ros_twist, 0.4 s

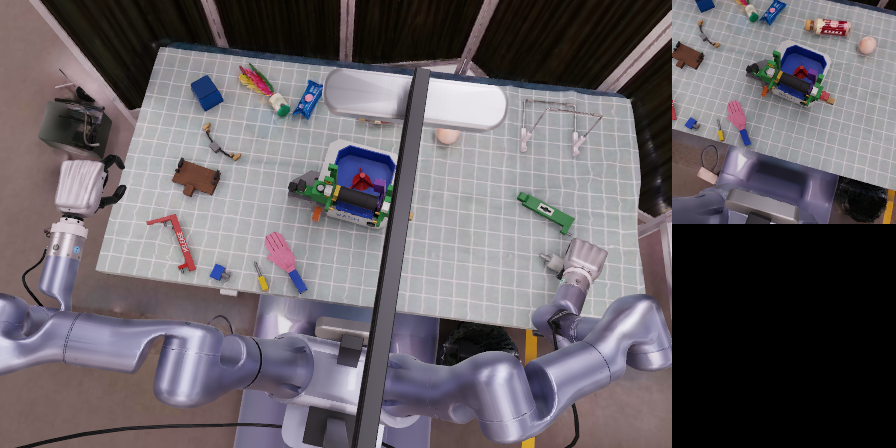R 332 -514 31, 10 24 -96, 93 -37 0, 49, tips -32 90 120, -48 128 139, -41 79 80, -55 82 68, -71 77 58. L 320 500 284, 50 -42 -76, 85 6 52, 32, tips 10 100 122, 30 123 149, 33 77 94, 46 80 80, 63 78 73. Camera 20 15 1177, 28 4 -96, 14 -99 0

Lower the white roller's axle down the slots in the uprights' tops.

right_twist: {linear: {x: 0.004, y: 0.006, z: -0.022}, angular: {x: 0.00, y: 0.00, z: 0.00}}
right_gripper: {position: 0.056}
right_thumb: {thumb_x: 0.000, thumb_y: 0.000, thumb_z: 0.000}
right_index: {index_x: 0.000, index_y: 0.000, index_z: 0.000}
right_middle: {middle_x: 0.000, middle_y: 0.000, middle_z: 0.000}
right_ring: {ring_x: 0.000, ring_y: 0.000, ring_z: 0.000}
right_little: {little_x: 0.000, little_y: 0.000, little_z: 0.000}
left_twist: {linear: {x: 0.000, y: 0.000, z: 0.000}, angular: {x: 0.00, y: 0.00, z: 0.00}}
left_gripper: {position: 0.038}
left_thumb: {thumb_x: 0.000, thumb_y: 0.000, thumb_z: 0.000}
left_index: {index_x: 0.000, index_y: 0.000, index_z: 0.000}
left_middle: {middle_x: 0.000, middle_y: 0.000, middle_z: 0.000}
left_ring: {ring_x: 0.000, ring_y: 0.000, ring_z: 0.000}
left_little: {little_x: 0.000, little_y: 0.000, little_z: 0.000}
